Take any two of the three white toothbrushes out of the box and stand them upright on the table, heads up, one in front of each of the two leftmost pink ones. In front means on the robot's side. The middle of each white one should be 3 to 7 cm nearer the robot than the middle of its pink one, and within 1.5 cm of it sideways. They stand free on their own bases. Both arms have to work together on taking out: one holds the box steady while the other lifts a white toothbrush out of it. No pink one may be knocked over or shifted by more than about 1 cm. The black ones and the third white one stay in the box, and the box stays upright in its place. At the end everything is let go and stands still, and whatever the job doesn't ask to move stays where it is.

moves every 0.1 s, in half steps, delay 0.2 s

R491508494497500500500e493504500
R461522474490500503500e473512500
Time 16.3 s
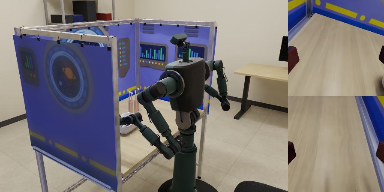C520 R564687777438562547561500580086e661687718 L424685619425537554546471584086e537691548

R427542447482498503500e449520498
R395554421478496504500e424526498
R367556396475494503500e404526498
R352548375477492502500e384524500
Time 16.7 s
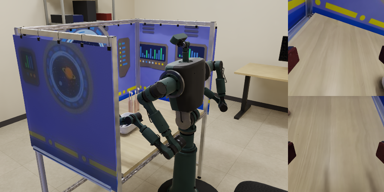C520 R549697767437567539560510579086e650690718 L424685619425537554546471584086e537691548

R345532358483492500500e373516499
R348514353490492500500e366506499
R359496355498490501500e367494498
R374484364504492502500e373484496
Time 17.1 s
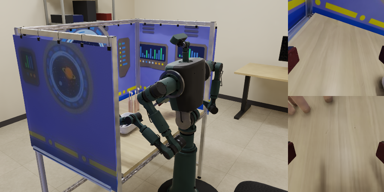C520 R517706737436572526556521580086e625693717 L424685619425537554546471584086e537691548

R393474380511496505500e384476493
R414466402515496507500e402472492
R432466424516498508500e420472492
R452472448513500508500e442476492
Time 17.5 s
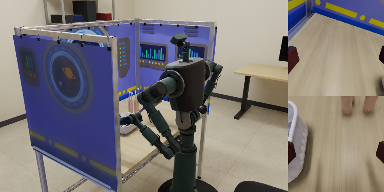C520 R493702711433568529553517583086e602690716 L424685619425537554546471584086e537691548

R473480470506498505500e468486496
R491490487e487494499
R498496497
hold
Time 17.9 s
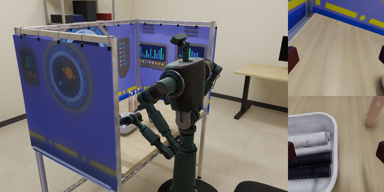C520 R487698704430564533552514584086e592686715 L424685619425537554546471584086e537691548

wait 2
L501502512500502500500e494502502
L506512542498512497500e478510511
L513520582498524494500e455518523
L522524618495534494500e432522532
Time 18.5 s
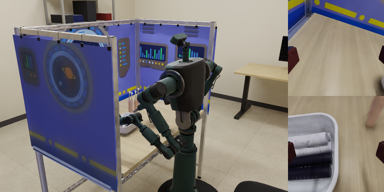C520 R487698704430564533552514584086e592686715 L425687622427538557549472582086e533692550

L536524644491546494500e411522545
L550520659488556497500e396518554
L563514664483564500500e380510560
L575514651478568504500e371498564
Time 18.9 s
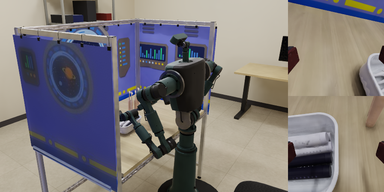C520 R486698704430564533552514584086e592686715 L433693652452546575573474563086e517695558

L583510630473572507500e370484566
L581510604469574512500e366470568
L569510571467572516500e373458563
L556508539466568518500e379446558
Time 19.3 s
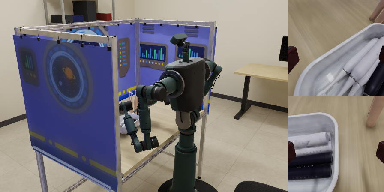C520 R486698704430564533552514584086e592686715 L451697681493561579597487519086e490693571

L539504513469562518500e392438552
L521502495470556517500e406436544
L505496484471546514500e419436539
L499494478475536510500e438442530
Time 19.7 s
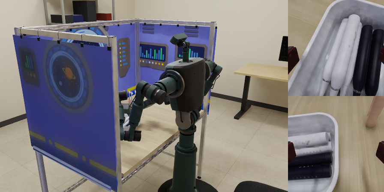C520 R486698704430564533552514584086e592686715 L461700685518580558596499471086e467682582

L494490482484526509500e457456519
L496494488489514505500e475474510
L496496495497504502500e491490504
hold
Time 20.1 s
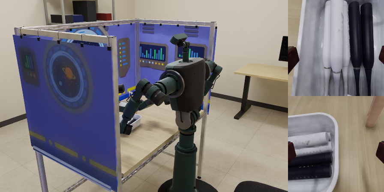C520 R486698704430564533552514584086e592686715 L461699681523588542588499453086e457673587

hold
hold
hold
R498510501500500500460 L501512504500500500460
R494520502500500500460 L502524506500500500460
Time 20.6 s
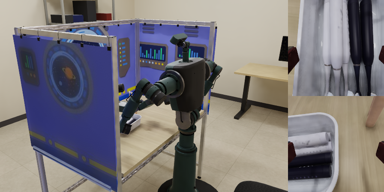C520 R486698704430564533552514584086e592686715 L461699681523588541588500453086e456672588

R492522503500502500460 L502526506500500500462
R493522500500502500473 L502526506500500500480
R493522500500500500486 L504526505500500500491
R494520502500500500495 L502526503
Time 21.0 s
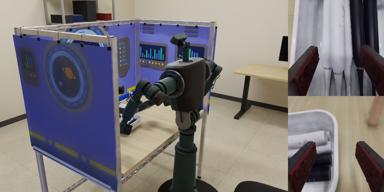C520 R485702704430564533553514584031e592686716 L461704682522588542588500453037e457673587

R497522502500500500487 L502526506
R498524501500500500488 L504526509
R498522501500500500495 L506520508
R498510501500500500488 L502514503
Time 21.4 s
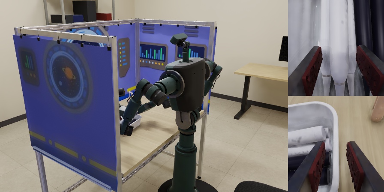C520 R484707704430564533553514584018e593687716 L462710683522588542588500453035e459675587

R500502500500500500488 L500510500
L500508500
L501508502
L500506500500500500466
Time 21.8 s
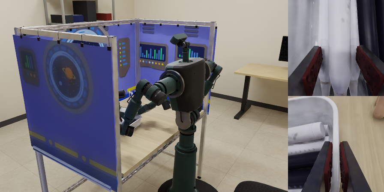C520 R484708704430564533552514584006e594687716 L462712684523588542588500453035e460676587

L500502500500500500466
R500500500500500500506 L500500500500500500478
L500500500500500500478
L500500500500500500478
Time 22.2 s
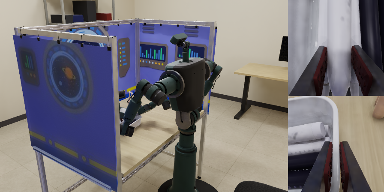C520 R484708704430564533552514584006e594687716 L462713684523588542588500453023e460676587

L500492500
L500484500
L502478499
L500474500
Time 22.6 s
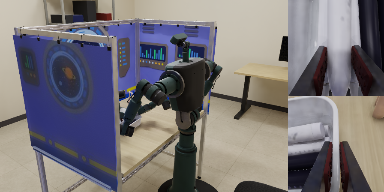C520 R484708704430564533552514584006e594687716 L462712683523588541588500452023e460675587

L500472500
L500472500
L498472501
L498480501
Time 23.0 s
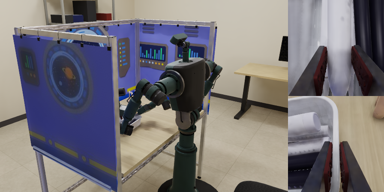C520 R484708704430564533552514584006e594687716 L462706683523588541588500452023e458674588

L500478500
L500474500
L498472501
L500470500
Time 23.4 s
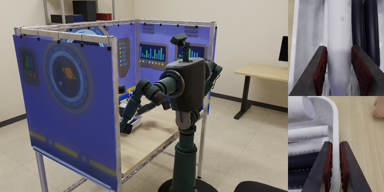C520 R484708704430564533552514584006e594687716 L462701683523588541588500452023e457672590

L501472502
L501480502
R500500500500500500520 L500480500
R500500500500500500520 L500478500
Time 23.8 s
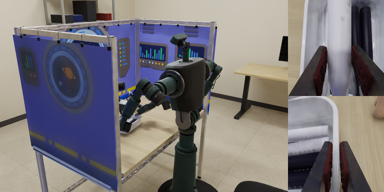C520 R484708704430564533552514584006e594687716 L462696683522588541588500452023e455670592

R499500498500500500509 L498478501
L498488501
R503492500 L500494500
R503486500 L500494500
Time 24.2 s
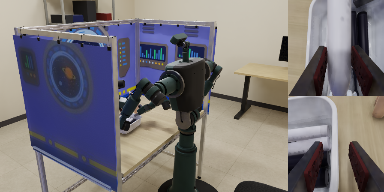C520 R484708704430564533553514584026e594687716 L462692684522588541588500452023e455668593

R503486500 L500494500
R504488499 L500496500
R503488498 L500496500
R502488499 L501496502
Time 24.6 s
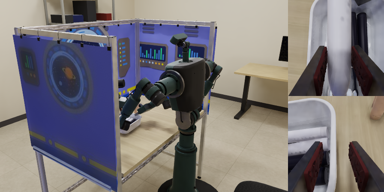C520 R485706705431564533553514584026e593687716 L462691683522588541588500452023e454668593

R502490499 L500496500
R502492499 L500496500
R500492500 L500496500
R501494502
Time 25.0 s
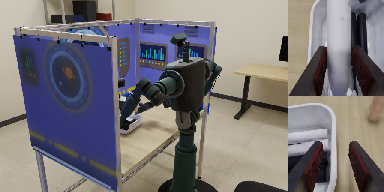C520 R485704705431564533553514584026e593687716 L462691683522588541588500452023e454668593

R502494499 L500498500
R502494499 L501496502
R502494499
R502492499 L500498500
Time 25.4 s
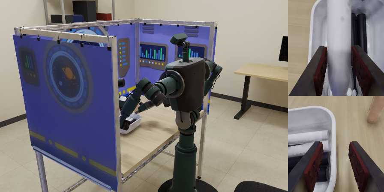C520 R486702705430564533553514584026e593687716 L462690684522588541588500452023e454667593

R500492500 L499498498
R500494500 L500496500
R502494499
R502494499 L500498500
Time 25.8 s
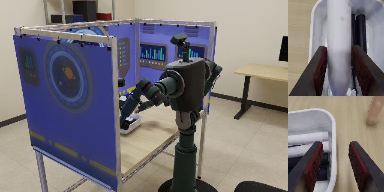C520 R486701705431564533553514584026e593686716 L462690684522588541588500452023e454667594

R502494499 L500498500
R500496500
hold
hold
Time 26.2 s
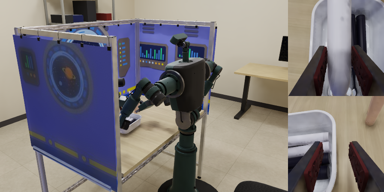C520 R486700705431564533553514584026e594687716 L462690684522588541588500452023e454667594

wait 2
R506506505500498500500e512506503
R521518522498492504500e549520509
R541528547498488507500e595534518
R567528572501486512500e634536521
R590512590507486517500e664528521
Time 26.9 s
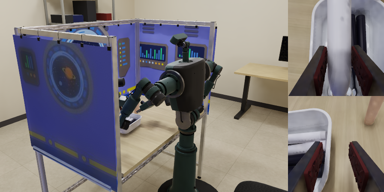C520 R491702709427562528547516587026e605690718 L462689684522588541588500452023e454667594

R608490600517488517500e676510520
R615468599525488517500e675490519
R605452589529488516500e655474518
R586448564527490513500e621468516
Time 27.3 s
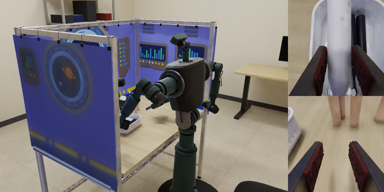C520 R512700730416548526535511593026e637693722 L462689684522588541588500452023e454667594

R553464535518494507500e571476510
R519488513508496501500e524490505
hold
hold
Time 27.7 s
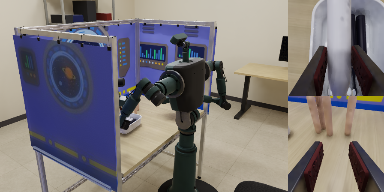C520 R524692739412539528530500595026e656688724 L462689684522588541588500452023e454667594

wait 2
L502502503500502503490e504500505
L505512514503510510490e511506512
L507522530507520522490e524514520
L512528541508528531490e536518528
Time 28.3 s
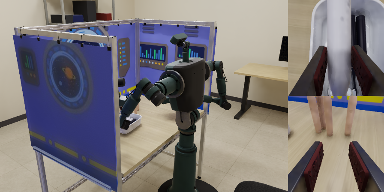C520 R524692739412539528530499595026e656688724 L462690685521589542586504449023e456668596

L517528550511536539490e545522534
L522522558512540543490e552522537
L526512560511542549490e556520539
L528502562512542551490e557518538
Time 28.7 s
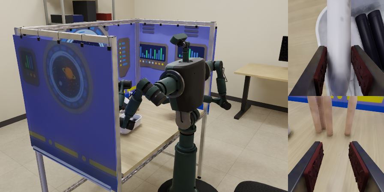C520 R524692739412539528530499595026e656688724 L465695696506589545565531430023e464672602

L529492560511542549490e558516535
L529482553509536546490e554512533
L527478544508530539490e546508526
L522480533507522530490e534506520
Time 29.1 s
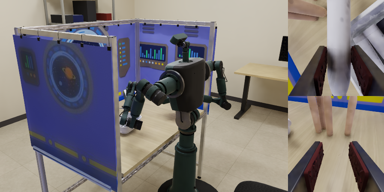C520 R524692739412539528530499595026e656688724 L471694708488584553524554420023e475675609

L514486519503512518490e521502512
L505494506500504507490e506500505
hold
hold
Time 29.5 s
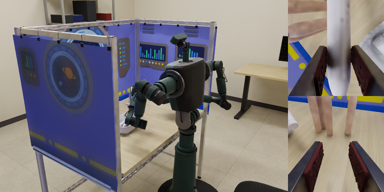C520 R524692739412539528530499595026e656688724 L474691713482580557506559420023e481676612

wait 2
L498502501501502502490e502502499
L498504507501506509490e506506495
L497508512501514519490e514512495
L495512516503520528490e521518487
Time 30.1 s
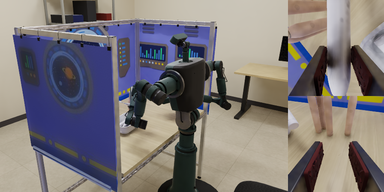C520 R524692739412539528530499595026e656688724 L474691714480579558503560420023e482677612

L496514518503524535490e525522484
L500514520503528542490e531526482
L505510521503532548490e536526478
L510508520501534552490e538526477
